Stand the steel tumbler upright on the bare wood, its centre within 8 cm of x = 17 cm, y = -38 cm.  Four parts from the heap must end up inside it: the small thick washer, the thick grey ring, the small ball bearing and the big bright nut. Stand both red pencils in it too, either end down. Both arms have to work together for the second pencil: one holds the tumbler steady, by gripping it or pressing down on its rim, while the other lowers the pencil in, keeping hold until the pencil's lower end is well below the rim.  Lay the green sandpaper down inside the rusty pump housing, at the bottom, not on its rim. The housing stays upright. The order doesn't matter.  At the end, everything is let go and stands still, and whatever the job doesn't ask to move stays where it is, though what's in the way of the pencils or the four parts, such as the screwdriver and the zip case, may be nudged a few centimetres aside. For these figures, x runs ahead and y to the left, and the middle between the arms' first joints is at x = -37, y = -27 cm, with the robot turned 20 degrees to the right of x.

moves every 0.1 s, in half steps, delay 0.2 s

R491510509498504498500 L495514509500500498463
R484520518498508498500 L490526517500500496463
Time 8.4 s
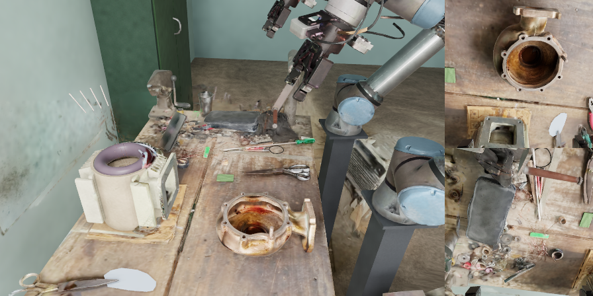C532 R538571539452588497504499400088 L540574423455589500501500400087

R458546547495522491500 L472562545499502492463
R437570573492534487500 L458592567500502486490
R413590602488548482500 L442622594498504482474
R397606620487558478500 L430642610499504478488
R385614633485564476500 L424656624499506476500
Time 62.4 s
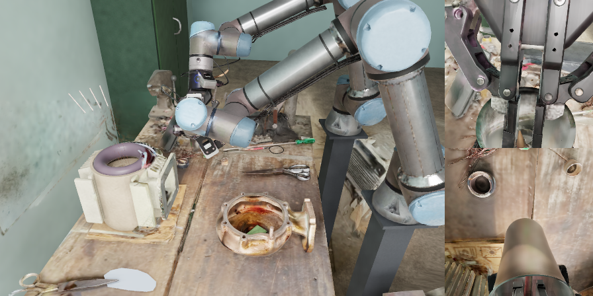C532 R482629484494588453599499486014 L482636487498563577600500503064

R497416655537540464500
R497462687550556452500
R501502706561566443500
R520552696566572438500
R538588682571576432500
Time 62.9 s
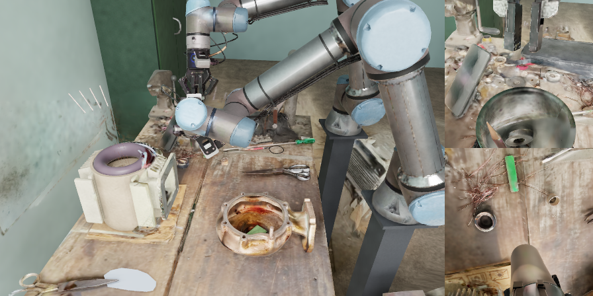C532 R482618504502595468593487467014 L482636487498563577600500503064

R571618642573576432500
R600638605573578430500
R628648558571574434500
R649652520568570436500
R664650490564566439500
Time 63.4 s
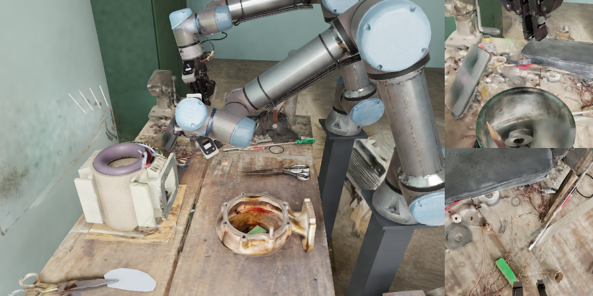C532 R491634527530595498565478427014 L482636487498563577600500503064

R673648469561562443500
R672640463557560445500
R666634460555556448500
R636612472541542461500
R609592485529528473500
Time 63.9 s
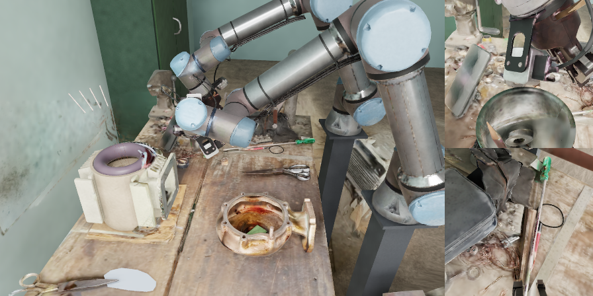C532 R516656524559580511530490405014 L482636487498563577600500503064

R571562493516516484500
R545538497509508493500
R524520499504504497500
R512510499
R506506499
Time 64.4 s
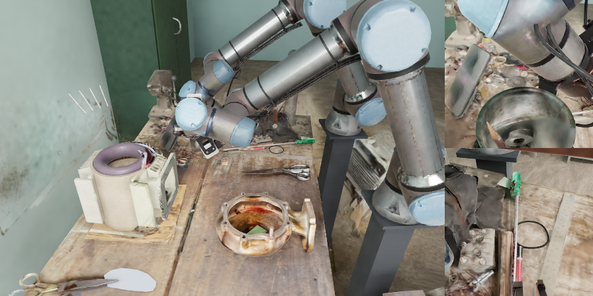C532 R529667522569571512518499402014 L482636487498563577600500503064

R502504498
hold
hold
hold
hold
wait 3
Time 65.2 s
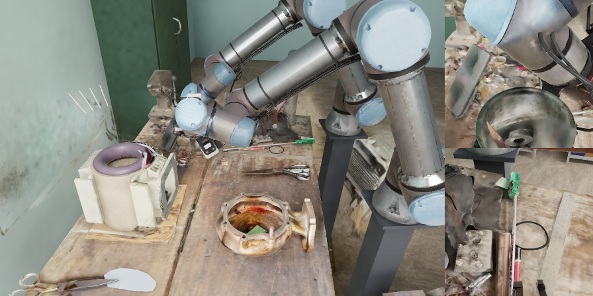C532 R529667522570571512518500402014 L482636487498563577600500503064

R516500502500496500500
R532502504500494500500
R564508506500488500500
R592510509500482502500
R609514511500478502500
R621516513500476500500
R603520511500480500500
R581522510500486500500
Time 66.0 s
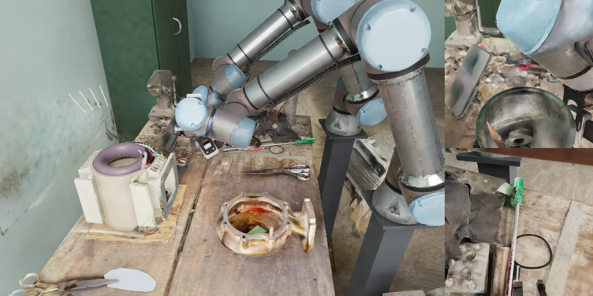C532 R541669523568571518525500403014 L482636487498563577600500503064

R553522514500490500500
R530520518
R513514524
R503508529
R491506527500502500500
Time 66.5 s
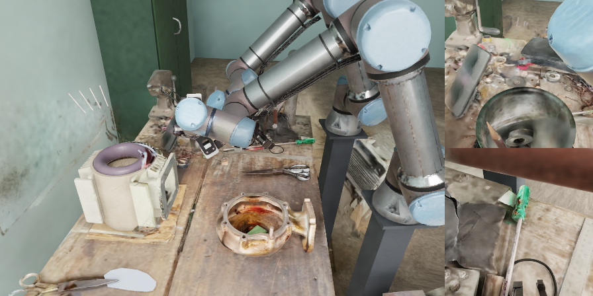C532 R551673525567571522531500405014 L482636487498563577600500503064

R481504520500504500500
R471506511500508500500
R461508503500510500500
R446508493500514500500
R435506488500516500500
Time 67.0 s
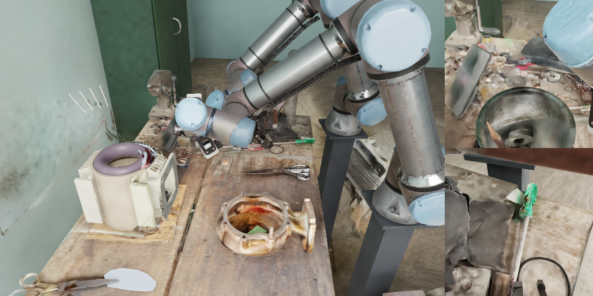C532 R548674528568571521530500405014 L482636487498563577600500503064

R425504485500518500500
R421504484500518500500
R427504485500514500500
R435502488500508500500
R453502492
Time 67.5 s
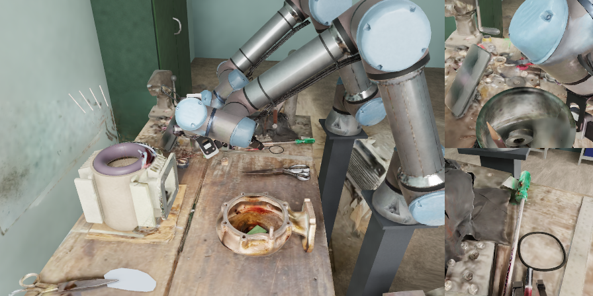C532 R538674526569571515522500402014 L482636487498563577600500503064

R470500494
R484500498
R492500499
hold
hold
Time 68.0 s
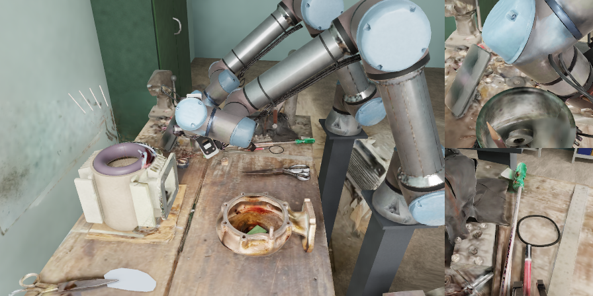C532 R532675524569571514520500402014 L482636487498563577600500503064

hold
hold
hold
R502500500500500500485
R502500500500500500485 L500500502
R502500500500500500485
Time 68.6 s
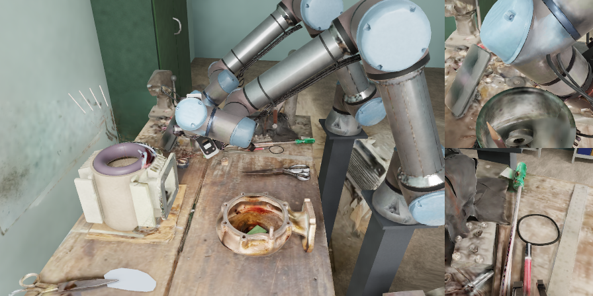C532 R532675524569571514520500402014 L482636487498563577600500503064

hold
R498484500500500500493
R496470500500500500493
R488440497486488512493
R481414494475474525493
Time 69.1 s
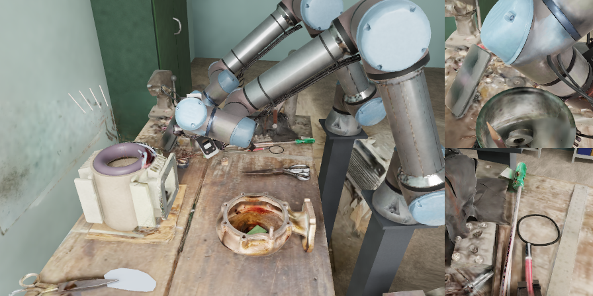C532 R533674524570570514520500402007 L482636487498563577600500503064

R471400486459456541493 L506502501
R466392480445442552493 L514504504
R461394471438434561493 L531540510
R458398467434428564493 L549574514
R454402462431426566493 L554604517
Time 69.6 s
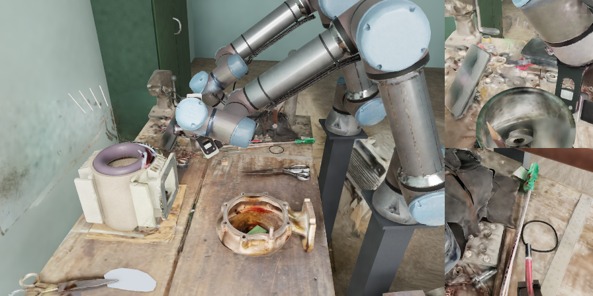C532 R529661523554584511539487409007 L483637488498563577600499503064

R453406460431424568493 L558630519
R449410455431424568493 L545626514
R446412451431424570493 L531614510
R442412447431424570493 L520586504
R437410440431424570493 L512562501
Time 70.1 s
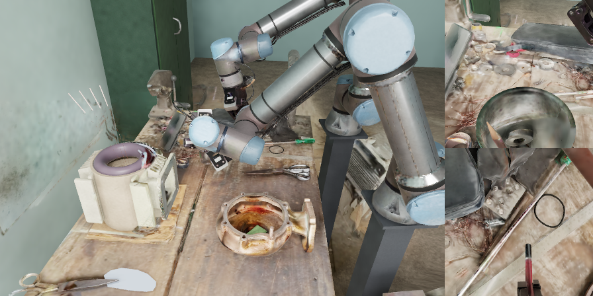C532 R522647517521597491576478438007 L490653490498563577600500503064

R426402429433426568493 L506540501
R415394417436430565493 L504522498
R399388401454448549493 L502512498
R385386387470466533493 L502506498
R374412376483482520493 L502504498
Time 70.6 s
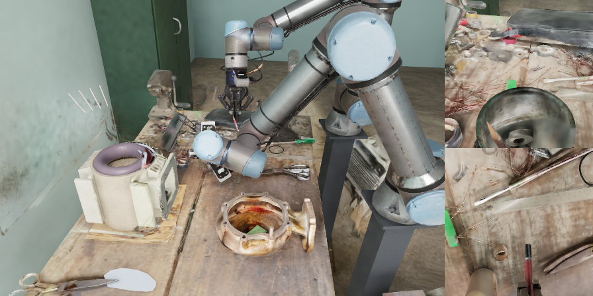C532 R511634506497591460597493477006 L491660491498563577600500503064

R371442367491490509493
R402500395496496503493
R432548427
R461586457
R479608477
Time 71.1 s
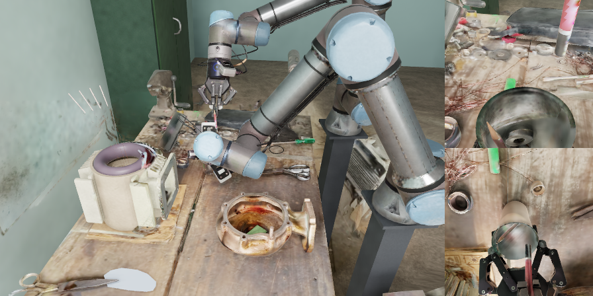C532 R494625489493588453599500485007 L491661491498563577600500503064

R489614489
R497616494
R498600496
R500584498
R500558498
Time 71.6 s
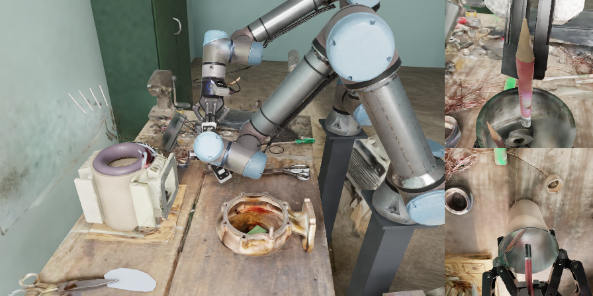C532 R491641486493588452599500485007 L491661491498563577600500503064

R500536498
R500520498
R500510498
R500504498
hold
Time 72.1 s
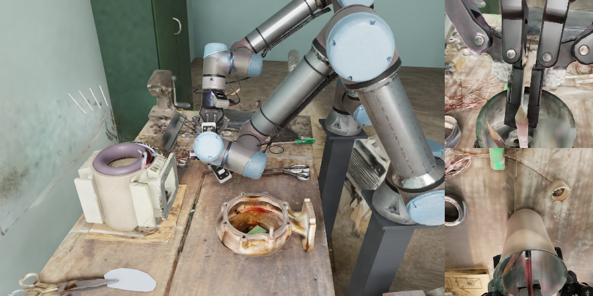C532 R491648486493588452599500485007 L491661490498563577600500503064

hold
hold
hold
hold
hold
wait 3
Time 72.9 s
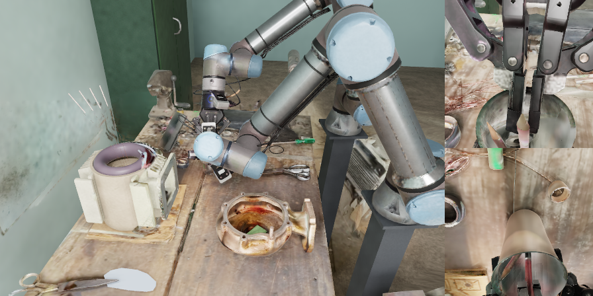C532 R491648486494588452599499486006 L491661490498563577600500503064

hold
hold
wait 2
R500502502500500500514
R500502502500500500509
R500502502500500500509
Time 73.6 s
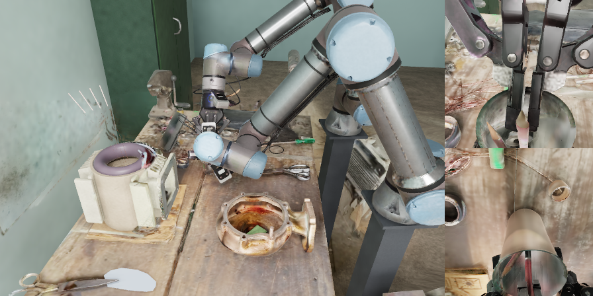C532 R491648486493588452599500486006 L491661491498563577600500503064

R500502500500500500509
R503490506
R505480513
R505452525
R508428537
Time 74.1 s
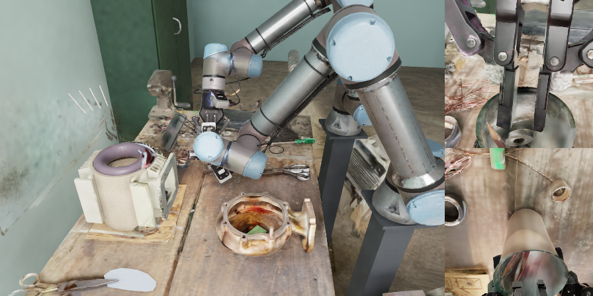C532 R491647487493588452599500485015 L491661491498563577600500503064

R507402541
R505384541
R506392533
R505408527
R504436517
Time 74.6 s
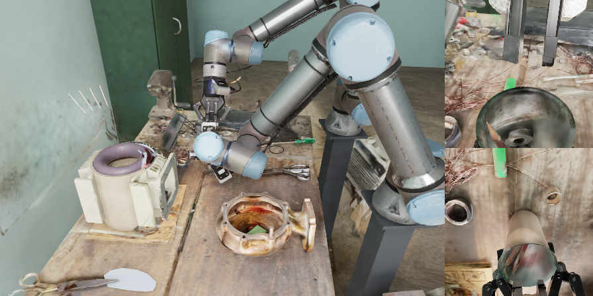C532 R492635492493588453599500485015 L491661491498563577600500503064

R501460510
R502476504
R500486502
R500492500
R500496500
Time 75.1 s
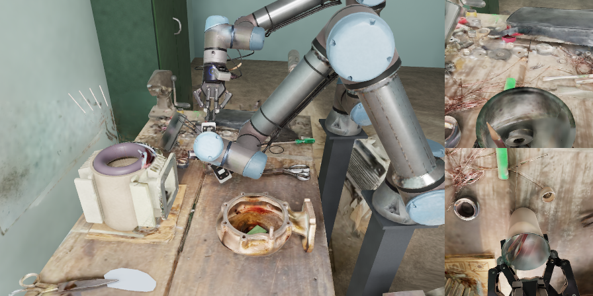C532 R493628494493588453599500485015 L491661491498563577600500503064

hold
hold
hold
hold
L500500502500498500523
L500500502500498500523
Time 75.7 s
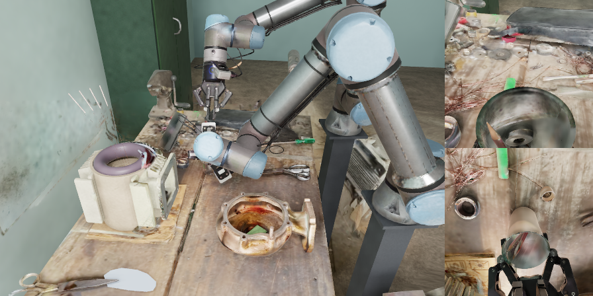C532 R493627494493588452599500486015 L491661491498563577600500503064

L500500502500498500523
L500502500500500500523
L501492492500500500522
L502482486500500500506
L502458468
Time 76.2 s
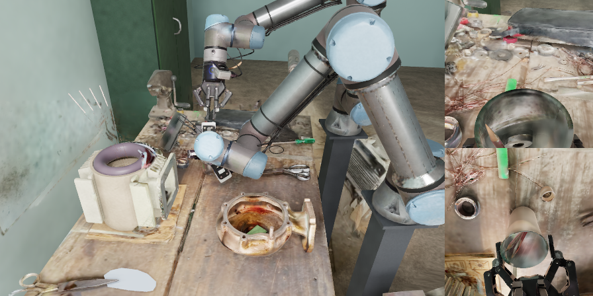C532 R493627494493588452599500486015 L491661491497563577600500503087

L502434452
L503416440
L502406432
L501414440
L500426450
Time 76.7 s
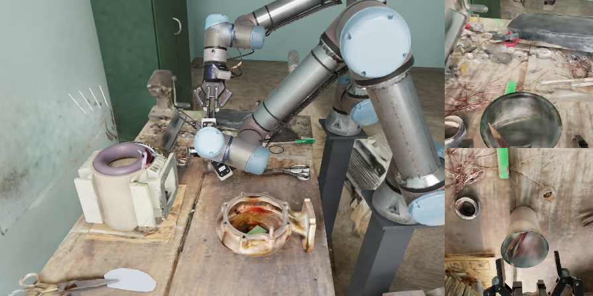C532 R492627494493588452599500486015 L492653485498563577600500503087

L500450466
L499468478
L499482488
L499490492
L498494496
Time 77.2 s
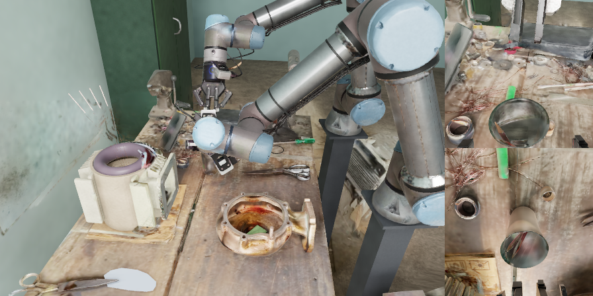C532 R493627494493588452599500486015 L492644479498563577600500503087

L498496498
L498496498
hold
hold
hold
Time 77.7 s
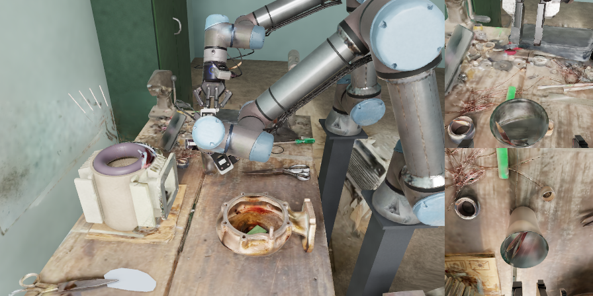C532 R493627494493588452599500486015 L492643478498563577600500503087

hold
hold
hold
hold
hold
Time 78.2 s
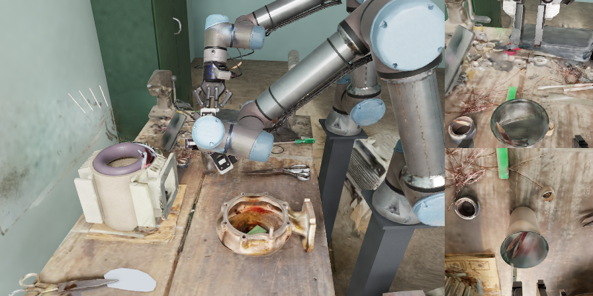C532 R493627494493588452599500486015 L492643478498563577600500503087

hold
hold
hold
hold
hold
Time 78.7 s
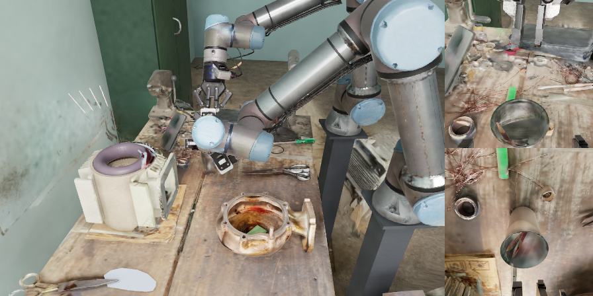C532 R493627494493588452599500486015 L492643478497563577600500503087

hold
hold
hold
hold
hold
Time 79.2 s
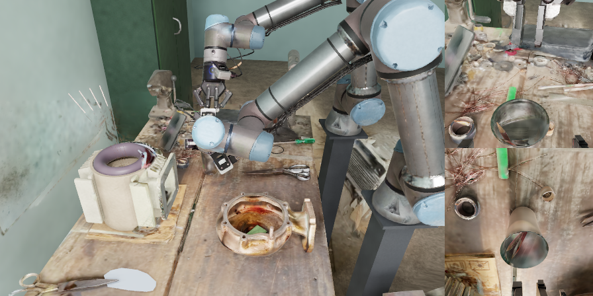C532 R493627494493588452599500486015 L492643478497563577600500503087

done
